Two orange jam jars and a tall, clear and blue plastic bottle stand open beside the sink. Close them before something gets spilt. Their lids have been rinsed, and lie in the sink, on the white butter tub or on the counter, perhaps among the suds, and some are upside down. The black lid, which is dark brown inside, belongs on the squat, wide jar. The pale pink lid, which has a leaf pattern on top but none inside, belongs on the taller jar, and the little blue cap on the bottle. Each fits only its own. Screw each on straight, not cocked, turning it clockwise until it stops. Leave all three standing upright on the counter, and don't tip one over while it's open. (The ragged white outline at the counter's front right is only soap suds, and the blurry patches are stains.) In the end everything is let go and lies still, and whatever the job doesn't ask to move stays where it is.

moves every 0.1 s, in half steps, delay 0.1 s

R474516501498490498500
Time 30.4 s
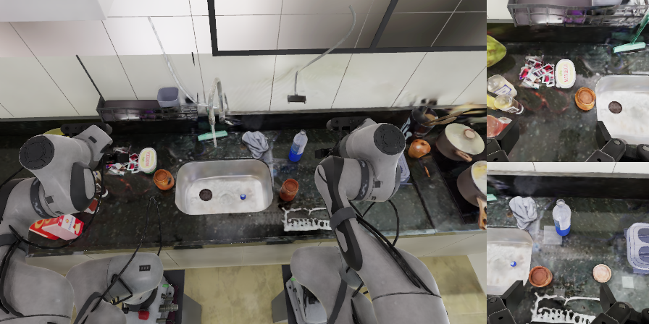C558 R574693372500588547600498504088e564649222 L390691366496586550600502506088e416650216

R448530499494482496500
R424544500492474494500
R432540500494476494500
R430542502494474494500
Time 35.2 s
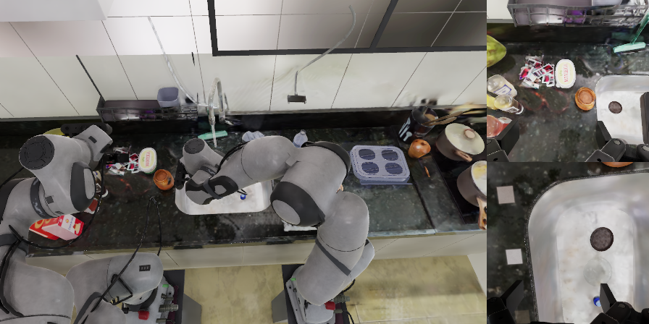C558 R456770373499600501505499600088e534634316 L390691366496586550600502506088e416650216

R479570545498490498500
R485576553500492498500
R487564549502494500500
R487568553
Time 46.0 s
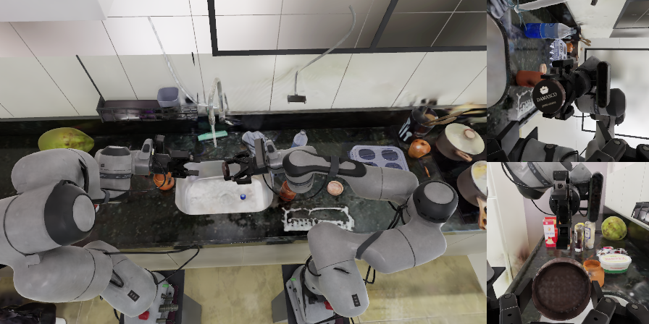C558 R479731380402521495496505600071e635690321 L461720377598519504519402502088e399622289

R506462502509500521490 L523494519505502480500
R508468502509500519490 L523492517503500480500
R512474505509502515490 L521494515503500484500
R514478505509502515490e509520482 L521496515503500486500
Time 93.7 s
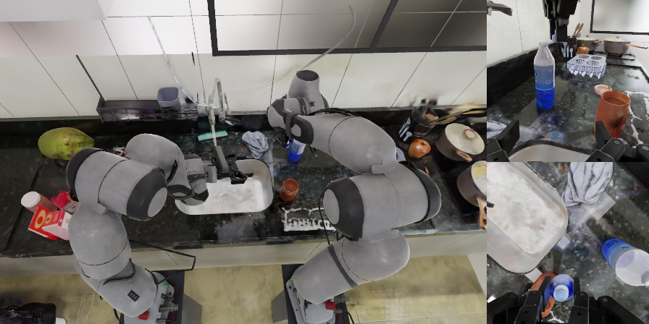C558 R545729411497600500572502569029e564622299 L510749397592526530531499405088e430632314

R589478547498492492490 L574504568509494484500e564548540
R597484556498492492490 L580502577511494483500
R583492551496494492490 L566504566509494486500
R583502557496498494490 L566506570509494486500
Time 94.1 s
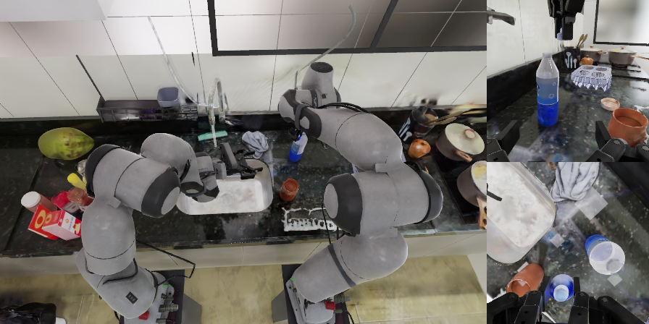C558 R556725416497600501568501573029e565623301 L520748403593518532533498406088e436637318

R581508561496500494490 L566504574509494484500
R584512567496502494490 L570500576511494485500
R577512560494502494490 L564504568509494486500e563556526
R556510545494502494490 L563506562509494486500e565556520
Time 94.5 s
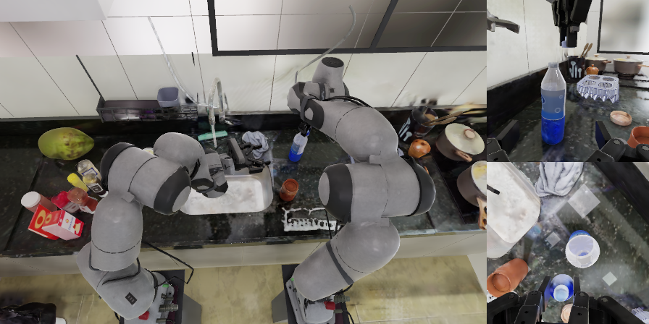C558 R567726424498600502567500574029e563624307 L529747412593511535535499406088e442643322

R536506530496502494490 L557508553507494488500
R521502519496502496490 L551506549507496488500
R515498513 L541504546505496490500
R515496511 L532504544505496490500
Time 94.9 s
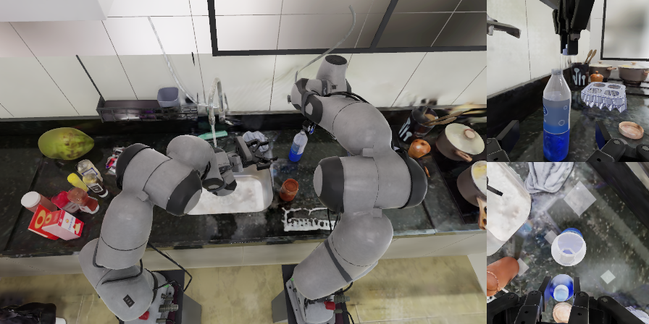C558 R569727426499600501567500574029e562626311 L536747416593506536536500407088e447647324

R518496509 L526504540504496492500e544538504
R516498509 L524504535504496492500e546536501
R514502507 L524506531504498492500
R508502504 L526504528504498494500
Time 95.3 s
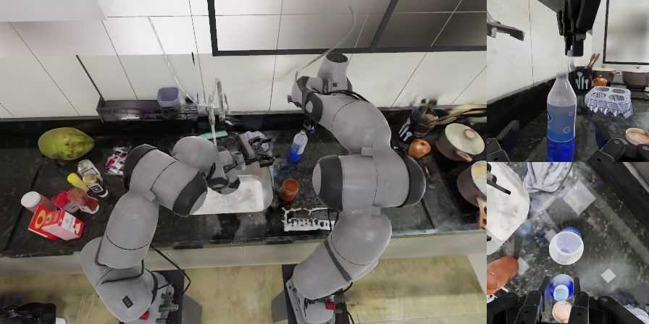C558 R571726427499600500568500574029e562626312 L538746419593504537537500407088e450650325

R504502500 L524504529504498494500
L519504527504498494500
L513504523502498494500
L509506521e530524498
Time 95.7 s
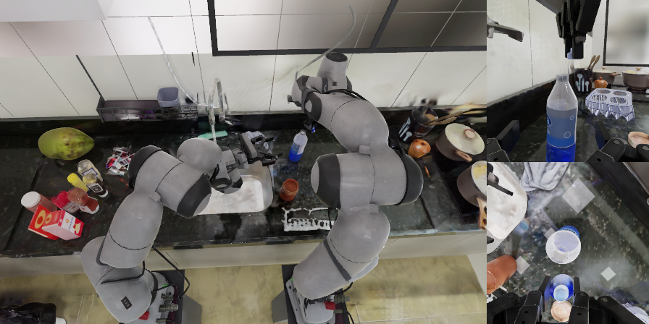C558 R571727428500600499568500573029e561626313 L541746421593503537537500407088e452651325

L507506518e528522496
L507504516
L509504515
L509504511
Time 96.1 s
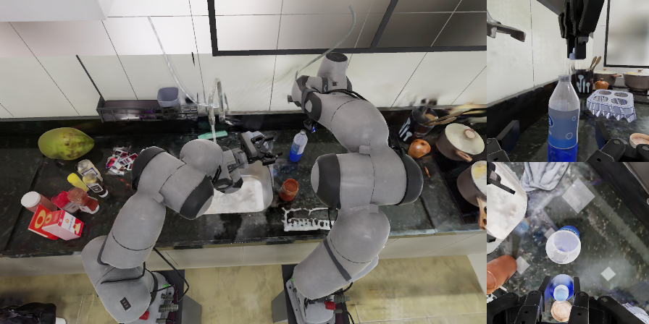C558 R572727428500600499568500573029e561626313 L541746422593502538538499407088e453653324

L506504508
L502504506
hold
hold
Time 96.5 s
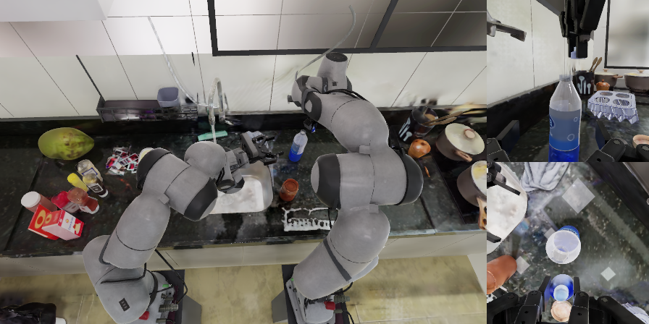C558 R571726428500600499568500573029e561626313 L542747423593501538538500407088e456655324

L498496500
L498496498
L498498496
L498498496
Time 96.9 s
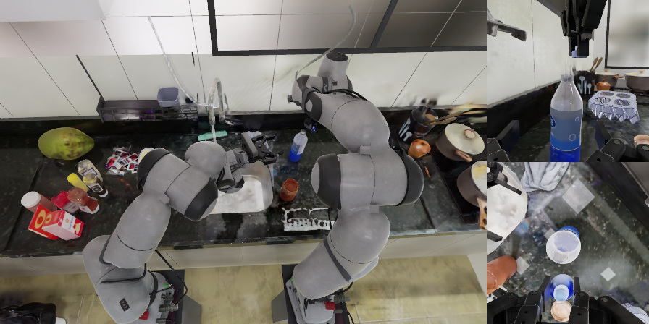C558 R571726428500600500568500573029e561626313 L542747423593500538538500407088e456655325

L498498496
L498498496
L498498496
L498498496
L498498496
L498498496
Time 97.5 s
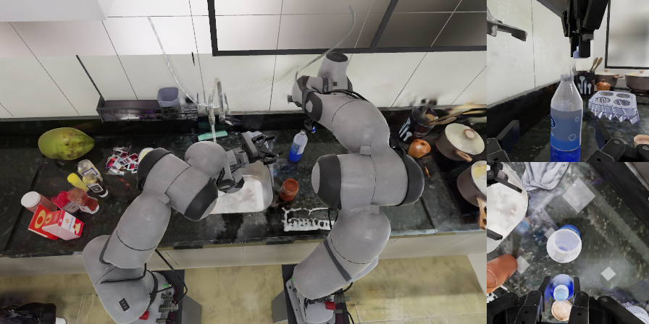C558 R572726427500600499568501573029e561626313 L542747423593501538538500407088e456655324

L498498496
L522516503497500510500
L545534511493500520500
L561546517491500526500
L579554524488500529500
L587566529488502533500
L582572533488502533500
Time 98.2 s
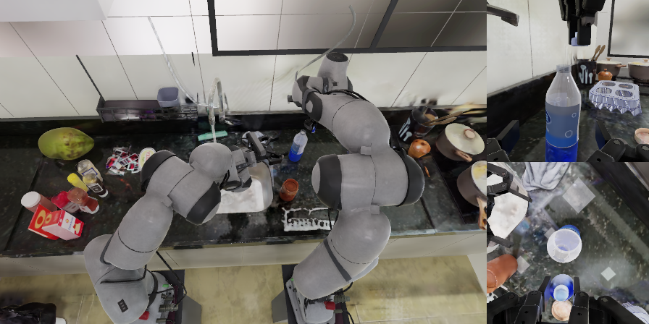C558 R572726427500600499568501573029e562626312 L549751424591512539539499408088e459656323

L580568537493504526500
L572560540495504520500
L558552537497504514500
L550546537499502510500
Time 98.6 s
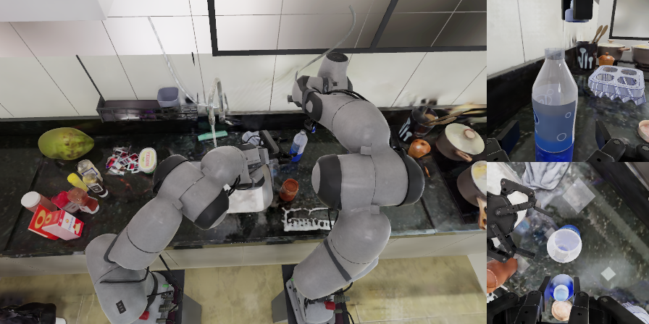C558 R572726427500600499568501573029e562626312 L560757427590523538539498408088e464663323

L544540533502502508500
L540534528502502508500
L537530526502502506500
L533528524500502506500
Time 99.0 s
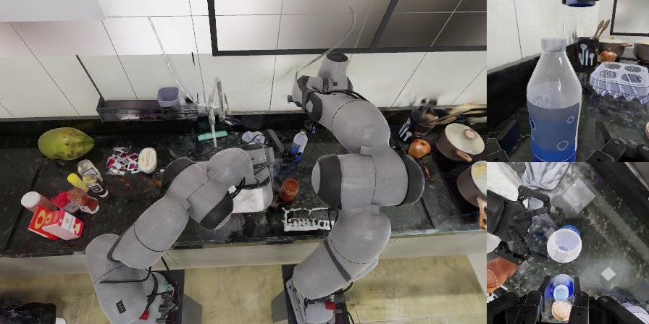C558 R572726427500600499568501573029e562626312 L565760429590524537539499408088e467669324

L529526522500502506500
L527526520500502506500
L527526518502502508500
L523526517502502508500
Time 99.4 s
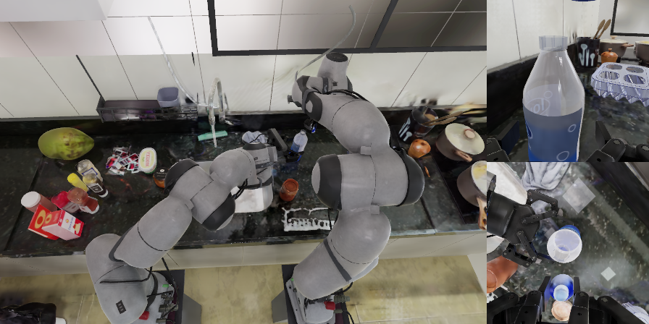C558 R571726427500600499568501573029e562626312 L568760431590524537539499408088e468672325

L517524513502502508500
L511524511500502506500
L507522510500502506500
L506522508500502506500
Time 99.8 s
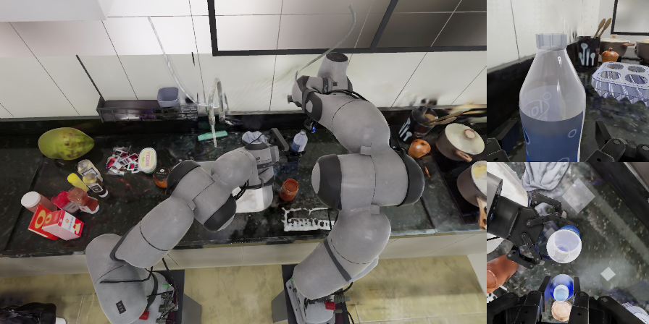C558 R572726427500600500568500573029e562626312 L569761432590524537539499408088e468673325

L506520508500502506500
L506516508
L504512508
L502506508
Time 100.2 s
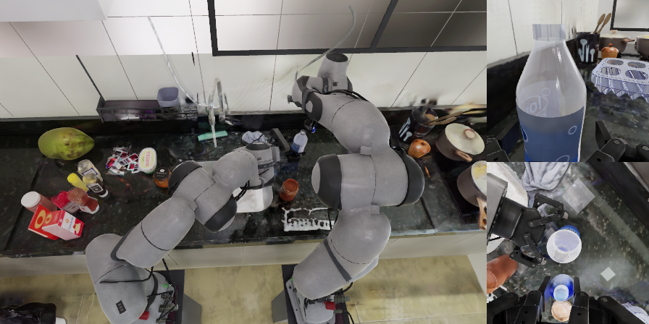C558 R572726427500600500568500573029e562626312 L570763432589526537538500407088e469675326

L500502506
L498498504
hold
L498496498
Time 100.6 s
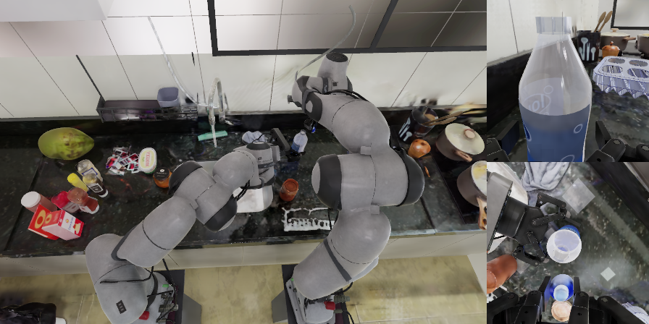C558 R572726427500600500568500573029e562626312 L570764433589526537538500407088e469677326

L500498496
L500498496
L498498496
L498498498
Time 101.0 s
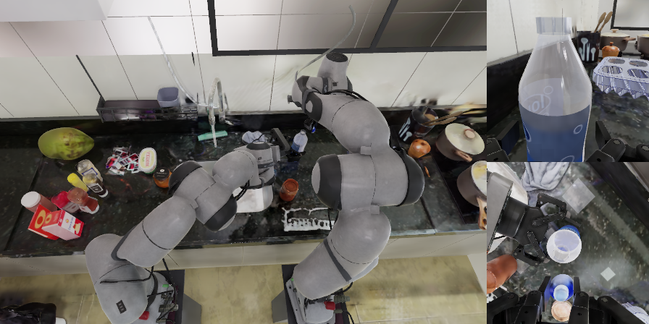C558 R572726427500600500568500573029e562626312 L571764433589526536538500407088e469677327

L498498498
L498498498
L498498498
L498498498502500500460
L498498498502500500460
L498498498502500500460
L498498498502500500460
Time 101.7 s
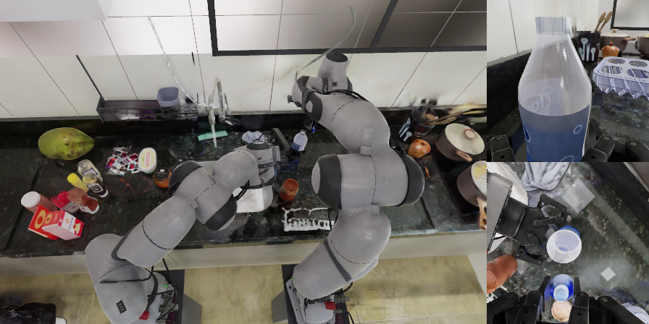C558 R571726427500600500568500573029e562626312 L571764433589526536538500407065e469677327

L498498498500500500460
L498498498500500500460
L498498498500500500460
L498498498500500500460
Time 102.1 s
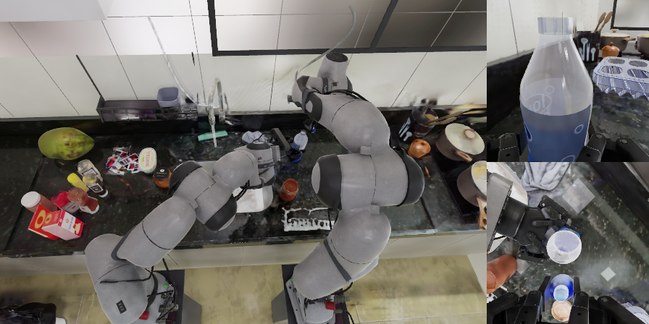C558 R571726427500600500568500573029e562626312 L571764433589526536538500407064e469677327

L498498498
L498498498
hold
hold
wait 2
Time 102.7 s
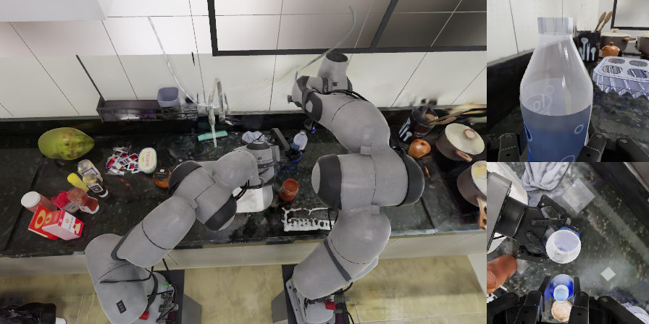C558 R571726427500600500568500573029e562626312 L570764433589527537538500408064e469676326

hold
hold
R477506515
R458512526
R448514531
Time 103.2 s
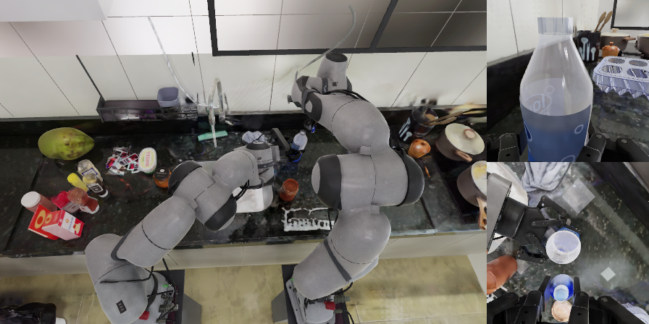C558 R570726428500600500568500573029e561626313 L570764433589527537538500408064e469676326

R460526530
R479532525
R493526518
R499524514
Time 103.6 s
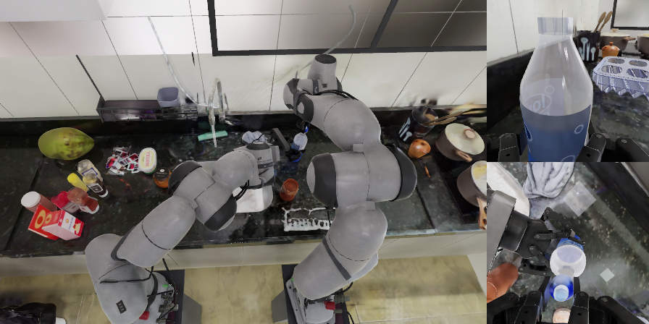C558 R565730430501600500567499574029e559627315 L570764433589527537538500407064e469676326

R497520512
R497520510
R498520508
R498520506
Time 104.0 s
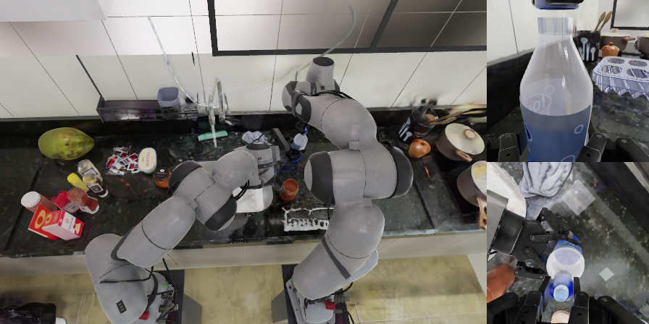C558 R565733431502600500567499574029e558628317 L570764433589527536538500407064e469676326

R498522506
R498522504
R500522504
R498516504
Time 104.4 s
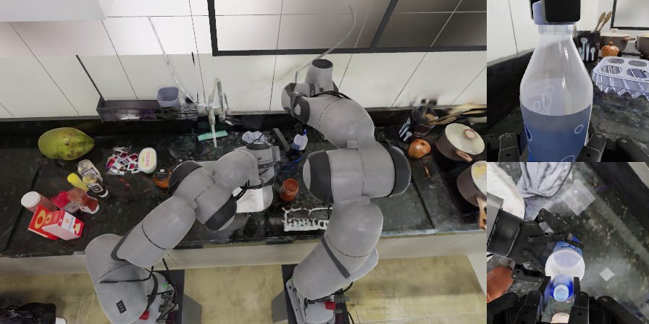C558 R565735431502600500568499574029e558629318 L570764433589527536538500407064e469676326

R498510504
R498506504500484504490
R498506504500468504490
R498506504500454504490
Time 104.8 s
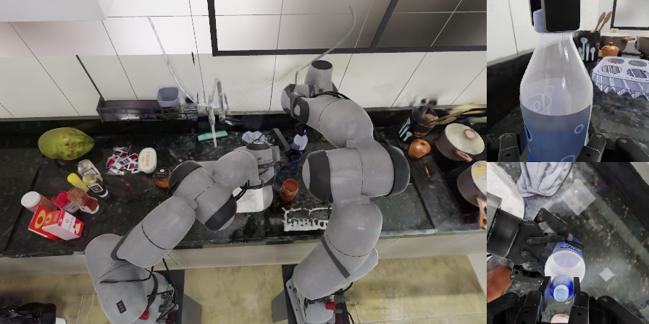C558 R565736431502600500566499575029e558629318 L570764433589527536538500407064e469676326

R500508504500446504490
R500508504500458504490
R500510504500474504490
R502510504500484504490
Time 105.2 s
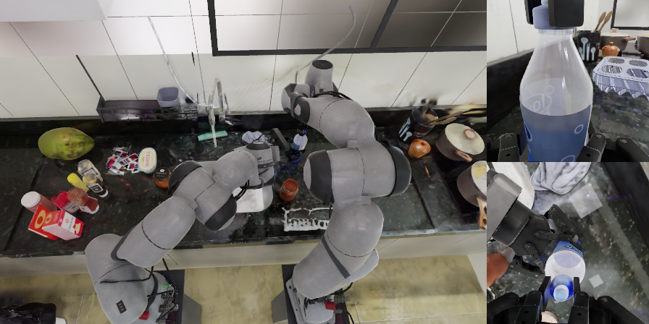C558 R565736431502600500550499587029e558629318 L570764433589527537538500408064e469676326

R502510504500490502490
R502512504500492502490
R502512504500494502490
R502512504
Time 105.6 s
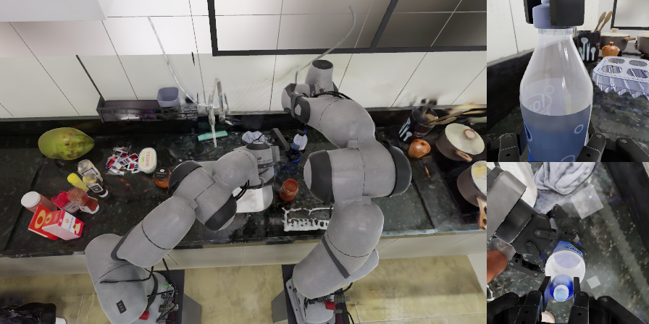C558 R565736431501600500547499588029e558629318 L570764433589527537538500408064e469676326

R502512504
R502512504
R502512502
R502512502
R502512502
R502512502
R502512504500512502490
R502512504500530502490
R502512504500546502490
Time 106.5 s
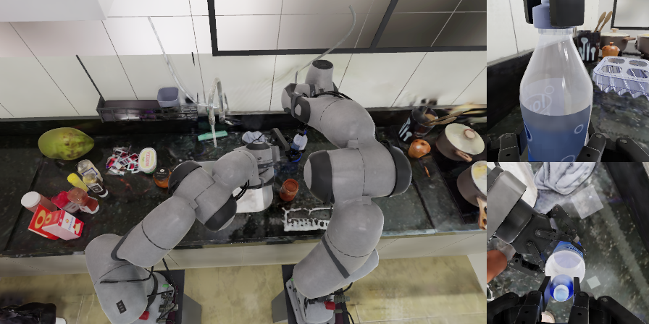C558 R565736431501600500548499588029e558629318 L570764433589527537538500407064e469676326

R502512504500554502490
R502510504500558502490
R500510504500560502490
R500508504500560502490
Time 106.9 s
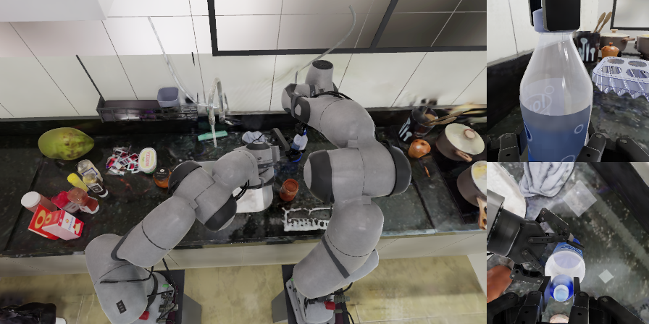C558 R565736431502600500568499573029e558629318 L570764433589526536538500407064e469676326

R500508504500562504490
R500506504500562504490
R500506504500562504490
R500506504500544502490
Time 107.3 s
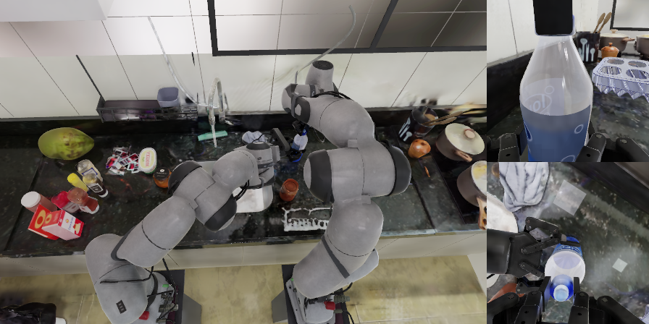C558 R565736431501600500586499550029e558629318 L570763433589526536538500407064e469676326

R498506504500528502490
R498506504500516502490
R498506504500510502490
R498506504500506502490
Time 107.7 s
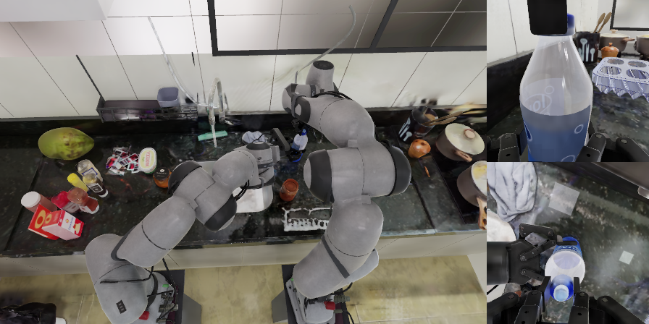C558 R565736431501600500592499539029e558629318 L570763433589526536538500407064e469676326

R498506502
R498506502
R498506502
R498504502
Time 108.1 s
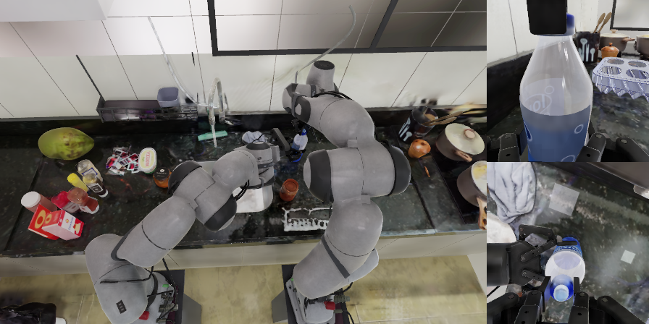C558 R565737431500600500593500537029e558629318 L570764433589526536538500407064e469676326

R498504502
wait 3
R500500502
R500500502500516500490
R500500502500532500490
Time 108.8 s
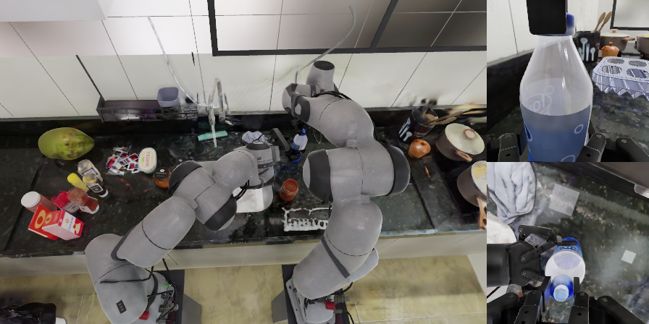C558 R565737431500600500593500536029e558629319 L570764433589526536538500407064e469676326

R500500502500544500490
R500500502500550500490
R500500502500552500490
R500500502500554500490
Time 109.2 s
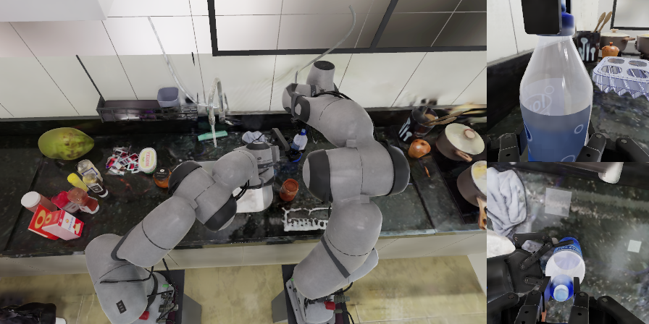C558 R565737431500600500599500515029e558629319 L570764433589526536538500407064e469676326

R500500500500554500490
R500500500500554500490
R500500500500554500490
R500500500500554500490
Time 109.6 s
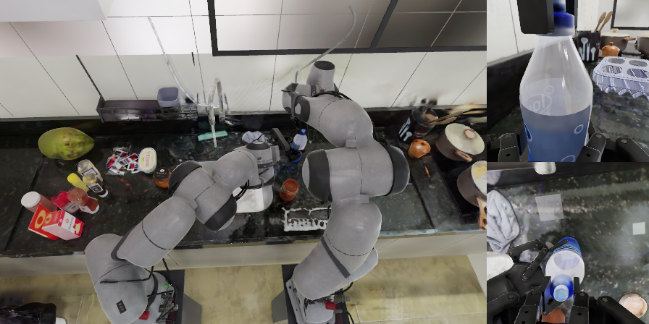C558 R565737431500600500599500487029e558629319 L570764433589527537538500407064e469676326

R500500500500554500490
R500500500500554500490
R500500500500538500490
R498500500500522500490
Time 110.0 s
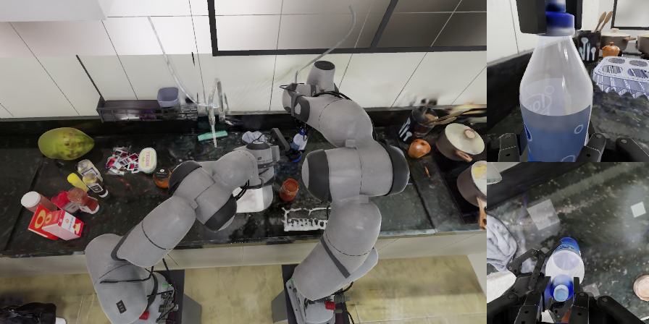C558 R565737431500600500592500461029e557629319 L570764433589527537538500408064e469676326

R498500500500510500490
hold
hold
R498500500500514500490
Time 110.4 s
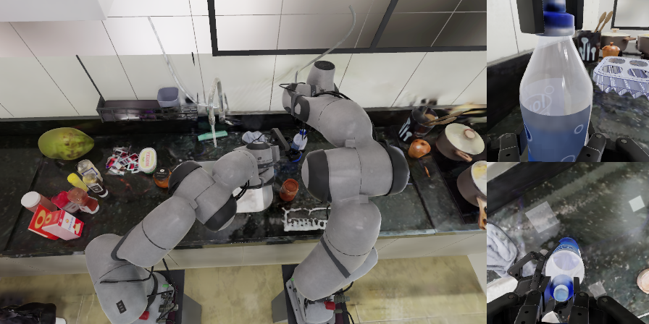C558 R565737431500600500589500455029e557629319 L570764433589527537538500408064e469676326

R498500500500528500490
R500500500500538500490
R500500500500542500490
R500500500500544500490
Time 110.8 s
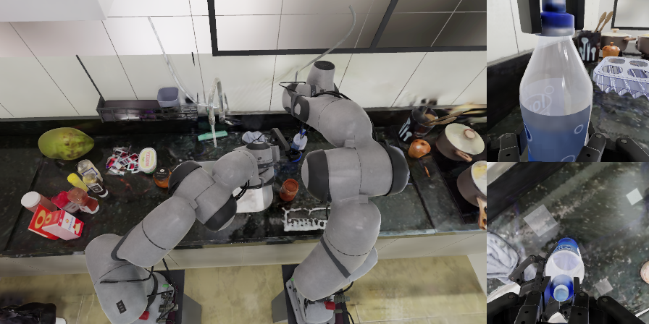C558 R565737432500600500583499444029e557629319 L570764433589527537538499408064e469676326

R498500498500544500490
R498500500500546500490
R496500500500550502490
R496500500500538502490
